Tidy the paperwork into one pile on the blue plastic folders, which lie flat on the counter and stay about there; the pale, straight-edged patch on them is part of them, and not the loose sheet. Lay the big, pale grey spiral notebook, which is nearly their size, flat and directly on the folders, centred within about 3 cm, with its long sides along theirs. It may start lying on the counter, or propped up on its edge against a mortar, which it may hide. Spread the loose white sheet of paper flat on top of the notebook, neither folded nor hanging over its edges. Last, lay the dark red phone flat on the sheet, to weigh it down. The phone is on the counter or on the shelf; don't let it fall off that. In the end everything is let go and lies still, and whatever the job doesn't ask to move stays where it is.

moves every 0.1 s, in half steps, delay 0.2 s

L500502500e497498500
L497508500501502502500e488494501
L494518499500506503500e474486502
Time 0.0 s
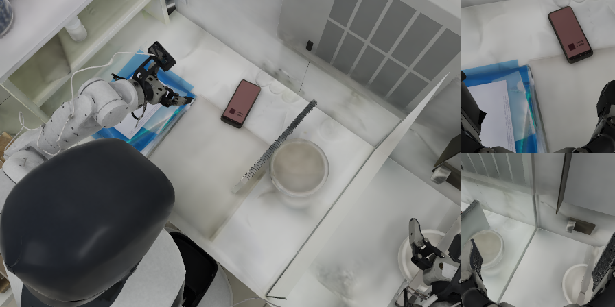C572 R603680278528526592596501470121e550725188 L469742384559560554567500426120e370751334

L489528498499508506500e460476503
L483536500499508508500e451468505
L479542498496508508500e444458505
L475548497496510508500e436448505
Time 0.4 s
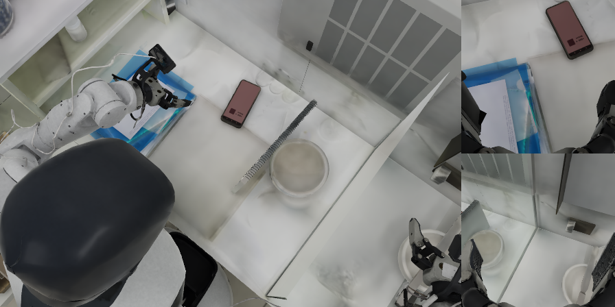C572 R603680278528526592596501470121e550725188 L468746384561561551564501423120e364747334

L471554495494510509500e434436505
L466556491492510509500e436424508
L463558488490510510500e440414510
L459558489487508510500e448402514
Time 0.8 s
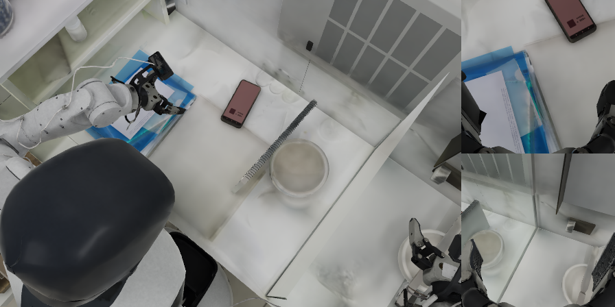C572 R603680278528526592596501470121e550725188 L464754382562565544558501418120e353738335

L458556487484506509500e458392517
L456552488484502509500e470386520
L456548491484500509500e484382522
L456548491484498509500e501380524
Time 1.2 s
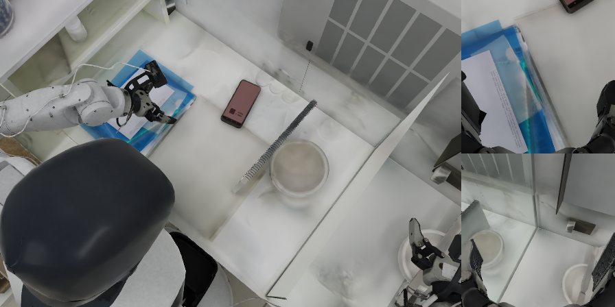C572 R603680278528526592596501470121e550725188 L457765378562572532552493415120e342715339

L458544497486494508500e518380527
L461538502489490508500e536382531
L462538509490488510500e551392531
L467536513493486510500e565404533
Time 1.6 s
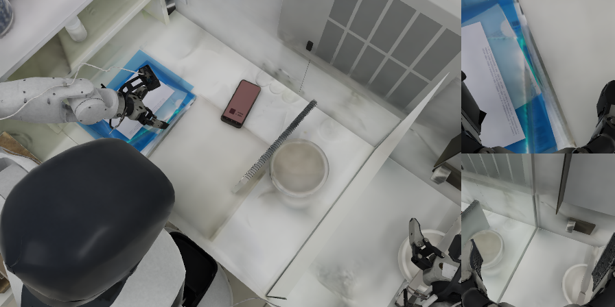C572 R603680278528526592596501470121e550725188 L450773377559577526555485418120e343691344

L473532521497484510500e578414534
L476530521500484510500e587426532
L480530523503486510500e593438527
L485528524504488509500e597452525
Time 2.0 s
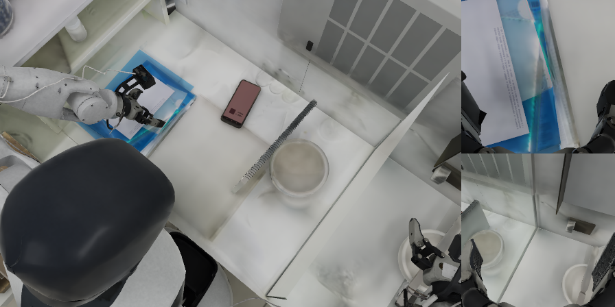C572 R603680278528526592596501470121e550725188 L445779380552581528565484426120e357672350

L488526524507488510500e594464522
L491524524509488508500e590474517
L493520520509492508500e585484513
L496518518509494508500e577490509
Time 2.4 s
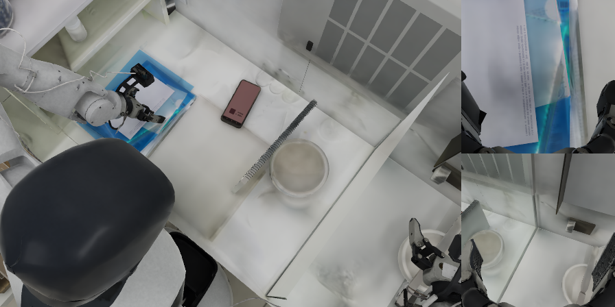C572 R603680278528526592596501470121e550725188 L442784385544582537574490433120e375662355

L498516517509494506500e566496508
L500512510508496504500e554500505
L500508507505498504500e538500501
L501504504e523500500
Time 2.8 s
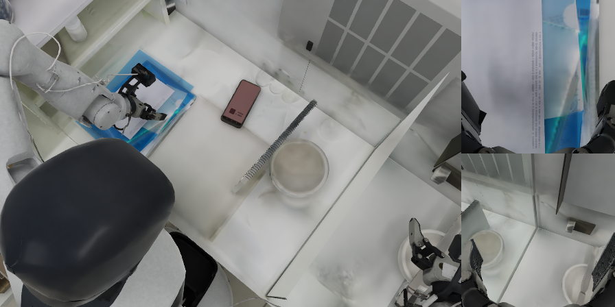C572 R603680278528526592596501470121e550725188 L441787389538581544578498438120e390660357

L501502504e508500501
hold
hold
hold
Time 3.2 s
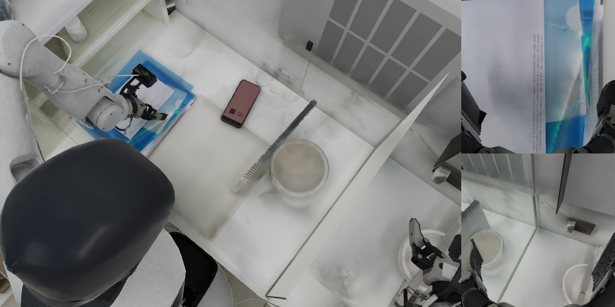C572 R603680278528526592596501470121e550725188 L442788389537581546578499438120e394660357

hold
L500506500501500502460
L500510500501500502460
L502510499500500500460
L503510500500498500460
L503510500500498500464
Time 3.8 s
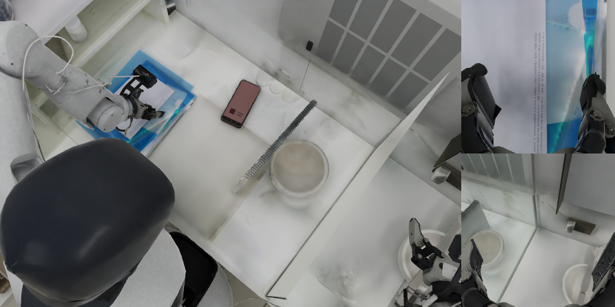C572 R603680278528526592596501470121e550725188 L441789389536581546578500438088e395661358

L502510499500500500479
L502510499500500500493
L503510500
L503510500
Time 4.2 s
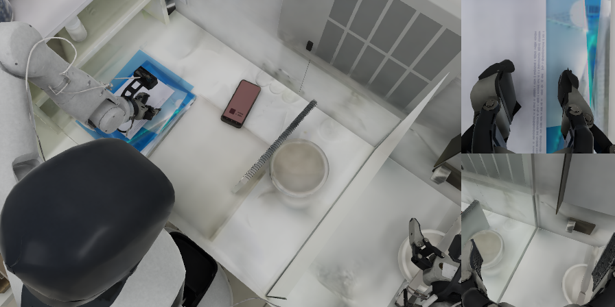C572 R603680278528526592596501470121e550725188 L441791389536581546579500438042e396663359

L503510500
L502510499
L502510499
L501508502
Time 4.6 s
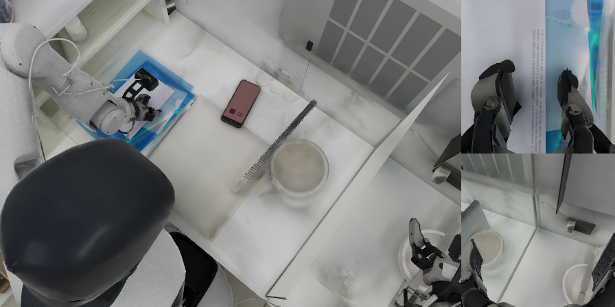C572 R603680278528526592596501470121e550725188 L442793389536581546579500438041e396665360

L501508502
L503508500
L500500500
L500500500
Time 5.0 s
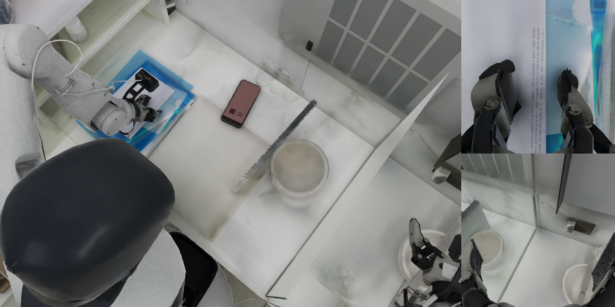C572 R603680278528526592596501470121e550725188 L442795389536581546579500439041e397667360

L500498500
hold
L499500498500500500460
L499500498500500500460
L500502497500500500474
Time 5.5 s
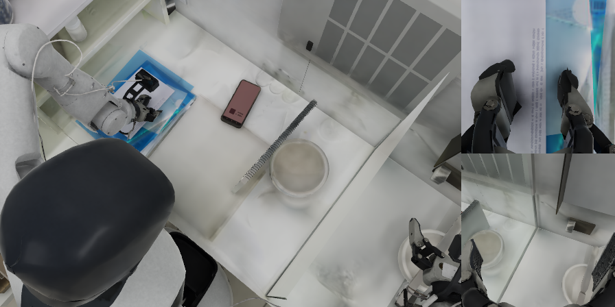C572 R603680278528526592596501470121e550725188 L442795390536581547579500439034e397667360

L498502497500500500493
L499500498500500500493
L499500498500500500493
L497472500
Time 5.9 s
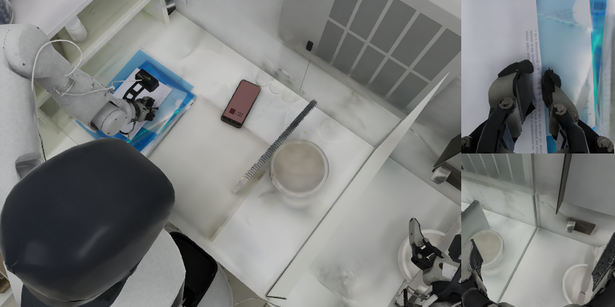C572 R603680278528526592596501470121e550725188 L442795389536581547579500439008e397666360

L497444502
L502456506
L504482505
hold
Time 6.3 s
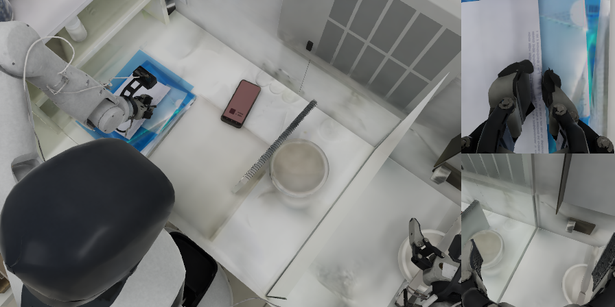C572 R603680278528526592596501470121e550725188 L441789389536581546579500439008e395662358

hold
hold
R501498502e500494497
R504496502496498495500e500480487
R508492504490498490500e501458474
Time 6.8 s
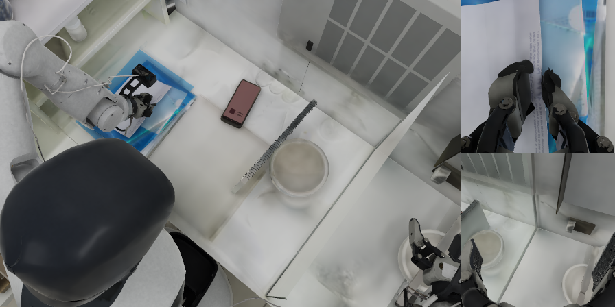C572 R603679278528526592596500470121e550724187 L441788390536581547579500439008e394660357

R511488504486496488500e501436464
R514486502485496486500e496418458
R520482497484498485500e490404457
R521484494481498484500e483394460
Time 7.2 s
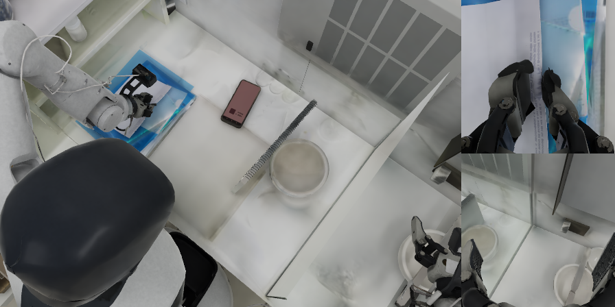C572 R604677279528530591596492474121e550715182 L441788390536581547579500439008e394660357

R524480489481500484500e475386467
R525476486482502486500e468382474
R528466471483504488500e461388482
R523460470486504488500e458396491
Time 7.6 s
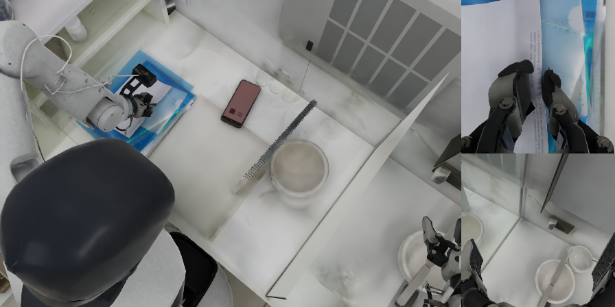C572 R607673279529536589595479478121e547696175 L441788390536581547579500439008e394660357

R521464474489506488500e459410499
R516466475490506490500e463426501
R511472482494504492500e471446505
R507484490496502495500e482468503
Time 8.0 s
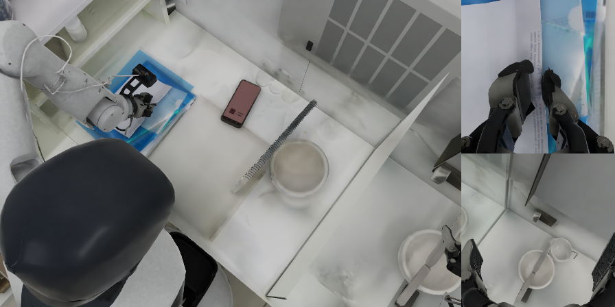C572 R612664273535542584592468478121e538674173 L441788390536581547579500439008e394660357

R504496495e492486503
hold
hold
hold
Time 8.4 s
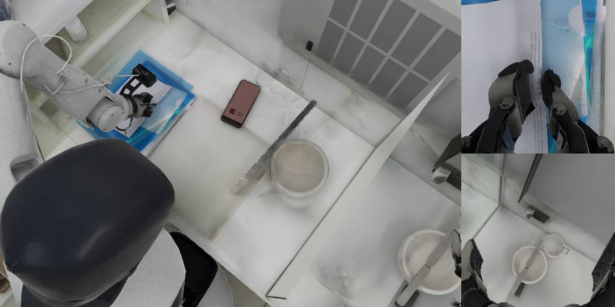C572 R613661271537543583591465478121e535668173 L441788390536581547579500439008e394660357

hold
R471502492498500501460 L494480505
R442502483498500501460 L486460511
R427496483500500500460 L485448516
R452496489500500500471 L490464513
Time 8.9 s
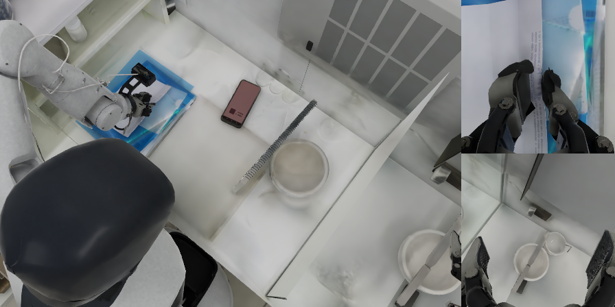C572 R609662270537544582591465478099e533669172 L440785390536581546579500438008e393658356

R454496482501498502484 L490464513
R444496469501500502494 L484458512500502500493
R435490464503500500500 L482448519
R456492475 L488466514
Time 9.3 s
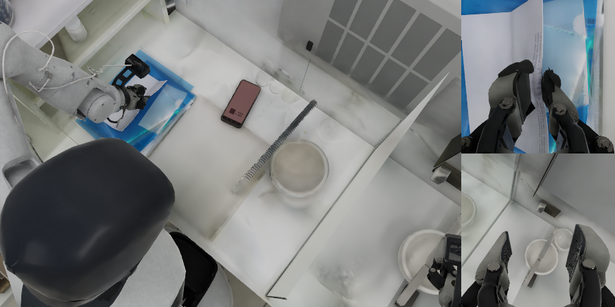C572 R598662266536545582592467478062e528673165 L438777392536581546578500438008e390651351

R461492472 L486466515
R451492462501502502500 L481460514
R443484455 L477452523
R464488469503502498500 L485468516
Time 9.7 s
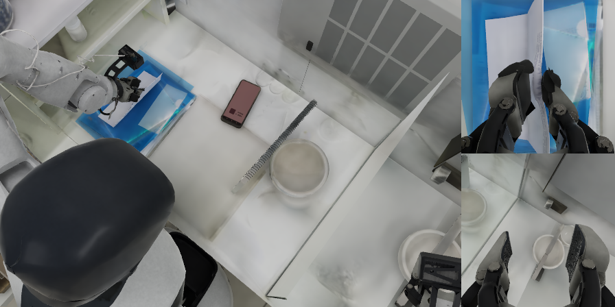C572 R588661260535544582592468478061e522676160 L434770394537581546578500437008e387645345

R466492468 L483468518
R451496459503502500500 L480460520
R444490449504504499500 L476452528
R465494467 L483468520
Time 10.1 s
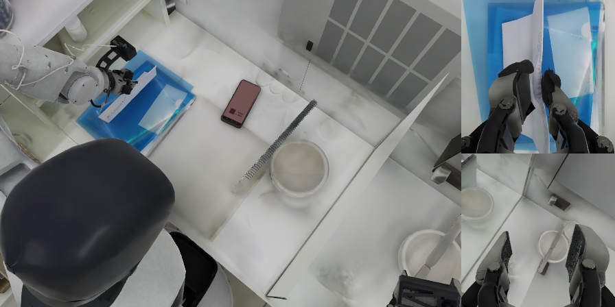C572 R581660254536543583592468477061e515678155 L431764396537581545578500437008e384641340

R465494467503502498500 L486468518
R451496459506502498500 L486460515
R447490450509504498500 L484450522
R466496468 L489466516
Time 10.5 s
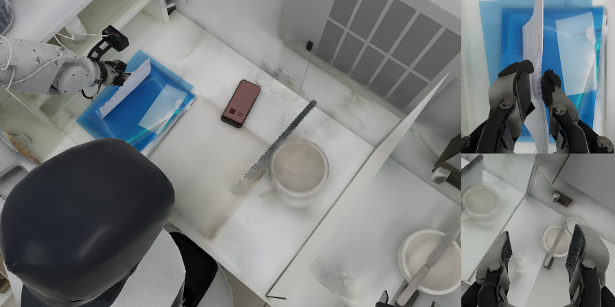C572 R570658245538541583591469474061e504683151 L427756400537581545578500437008e382637334

R469486469506504495500 L492466513
R457476463509504496500 L493460508
R451468455512504496500 L492450513
R467478470508502497500 L496466511
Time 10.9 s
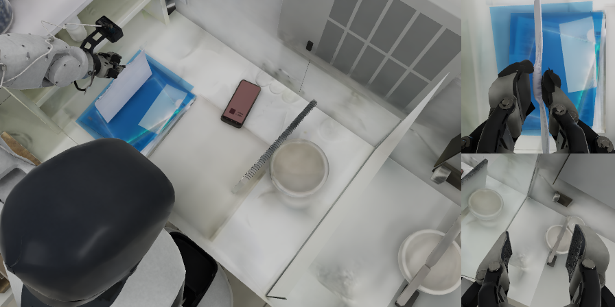C572 R562656237540536585590470470061e495689148 L425748402536581545578500437008e380634329

R453468465512504493500 L494454512
R431450452517504492500 L493436510
R425452461516504491500 L494432515
R433464481512502493500e446518505 L497442512
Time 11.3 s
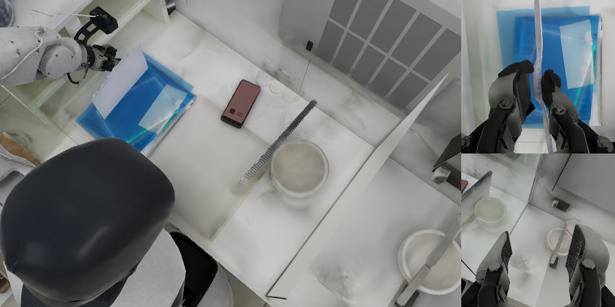C572 R552649230542527587589470466061e487694147 L424740402536582545578500437008e379632323

R432472494511500494500e448512507 L496448511
R459482496506502495500 L497466510
R459488506503500498500 L499486506
R442486516503498498500
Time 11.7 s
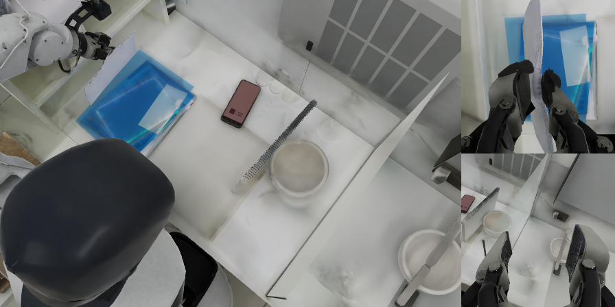C572 R539642226544518588588469463061e477698148 L423729404536581546578500437008e378629316

R433484518505498496500
R456490511
R458496517500498500500e470498507
R445498527e464494509
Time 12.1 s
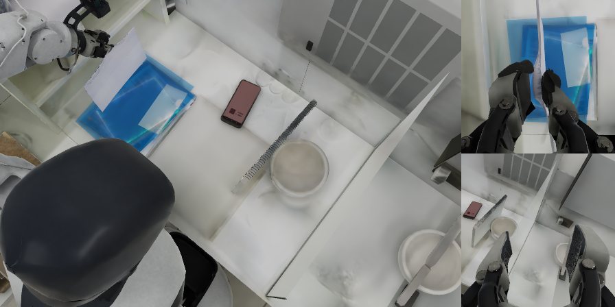C572 R529639229542514589588470463061e473699149 L423728404536581546578501437008e378629315

R439496531498498501500
R463498521
R468506527494496502500
R456510541492494506500
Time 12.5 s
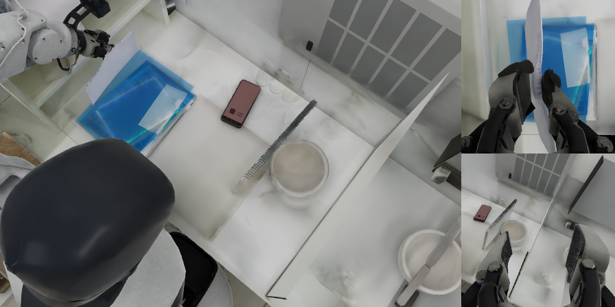C572 R518637233540514591589470465061e467698150 L423728404537581546578500438008e378629315

R448512547492494506500
R466510531492498503500
R476518538489498506500
R474526555484496512500
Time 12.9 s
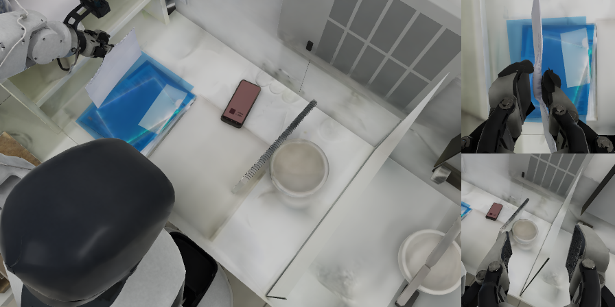C572 R508638241536519592591472470061e465694152 L423728404537581546578500438008e378629315

R474530562482496513500
R493536560479500516500
R512542559479502518500
R516540551482502516500
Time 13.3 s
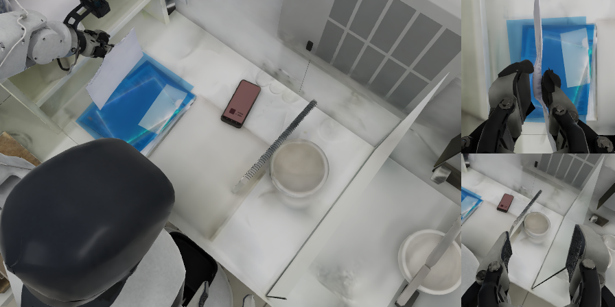C572 R503643251531530590594476475061e463687154 L423728404537581546578500438008e378629315

R519542548481504514500
R522546549481504514500
R524552552480506517500
R524550555480508517500
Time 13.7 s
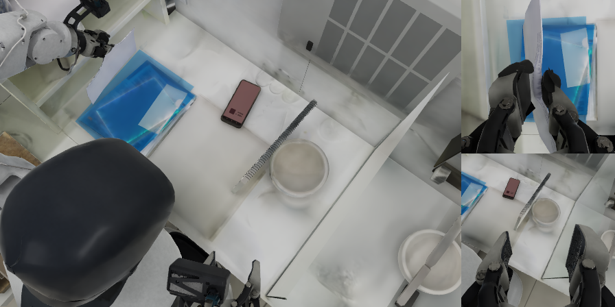C572 R506650262529545585596484476061e462675158 L423728404537581546578500438008e378629315

R524548555478510517500
R522542549479508516500
R517542550484508512500
R514546552485510514500
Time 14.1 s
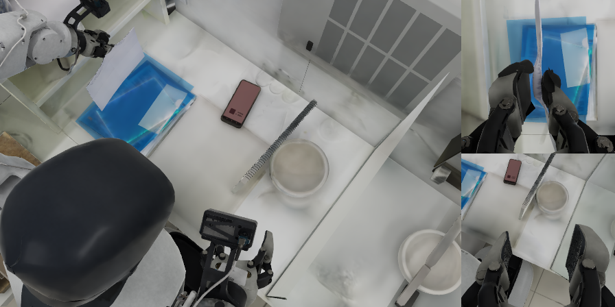C572 R511660273527559576596492472061e463662165 L423728404537581546578500438008e378629315

R514552552482510513500
R510534533489506508500
R513534530492504506500
R519542541490504507500
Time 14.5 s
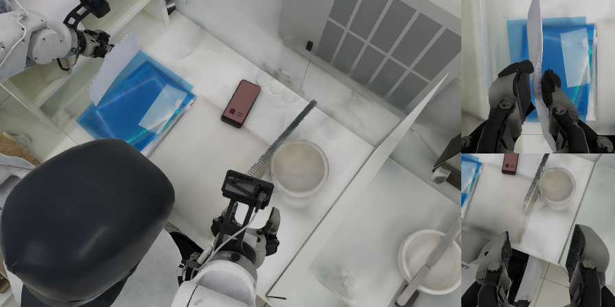C572 R514667282526568569594497467061e463652174 L423728404537581546578500438008e378629315

R521556547487506510500
R513540530490504507500
R514536532490502507500e523468537
R521540544490504507500
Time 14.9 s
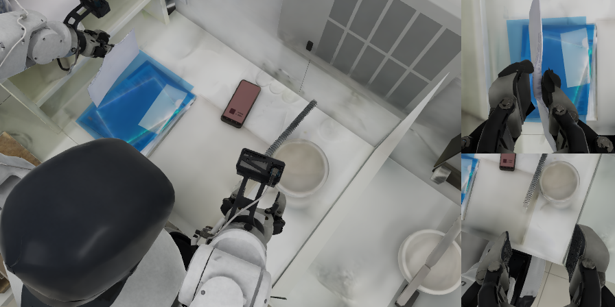C572 R517675290524573564594500465061e466644182 L423728404537581546578500438008e378629315

R523548550486504508500
R514532532491502504500
R517534532492506506500
R523542540492508509500
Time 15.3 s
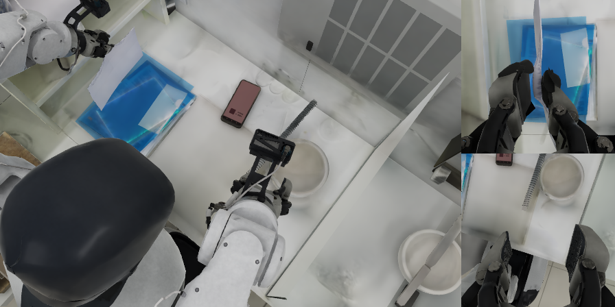C572 R521683299522579557593502462061e471636194 L423728404537581546578500438008e378629315

R527554545488508511500
R518534527493506508500
R516534528495506506500
R520540540496510508500
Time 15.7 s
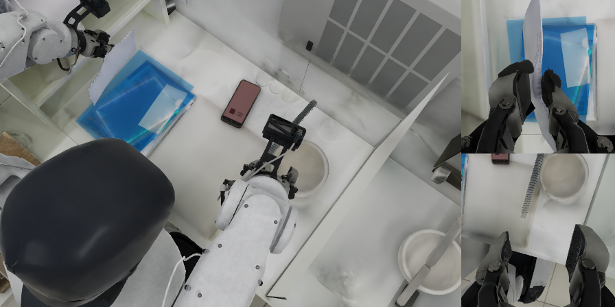C572 R525691306519583552591505458061e476632205 L423728404537581546578500438008e378629315

R523554543492510509500
R515538529495506506500
R516538531495506506500e535496543
R520546540496510508500
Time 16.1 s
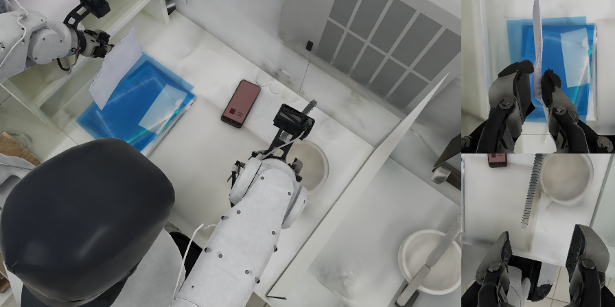C572 R529699314518586548588508453061e481630216 L423728404537581546578500438008e378629315

R517556545494508512500
R511538527495506506500
R513538528496506505500
R515546536496508505500
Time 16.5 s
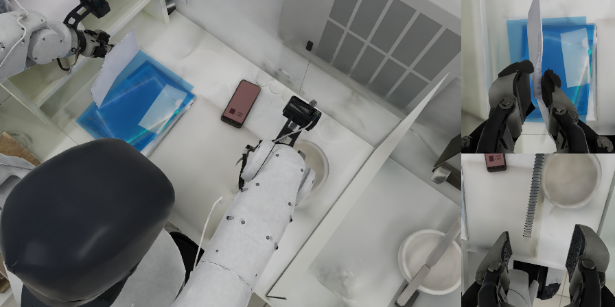C572 R532708321515588545584512448061e488630227 L423728404537581546578500438008e378629315

R516560541494510509500
R511540527495506506500e541510534
R509540526496506505500e543512533
R509548538498506507500
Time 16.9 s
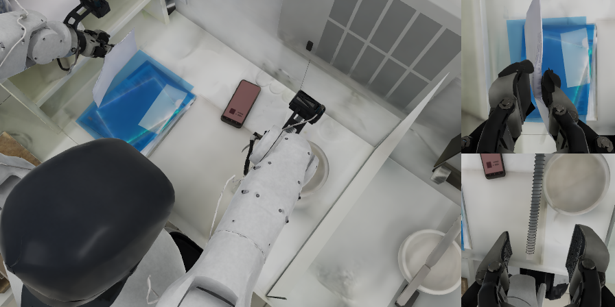C572 R535717328514590542581514443061e494631237 L423728404537581546578500438008e378629315

R509558538496508508500
R508542527496506505500
R504534519497504502500
R504530519497504502500e528516524
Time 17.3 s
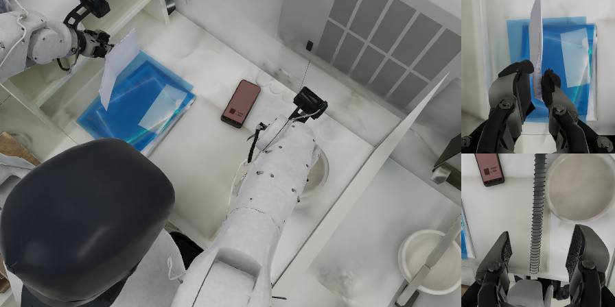C572 R537726335512591540577517439061e501635245 L423728404537581546578500438008e378629315

R503530518e530516520
R502524516498502504500
R501520512
R502516509498504501500
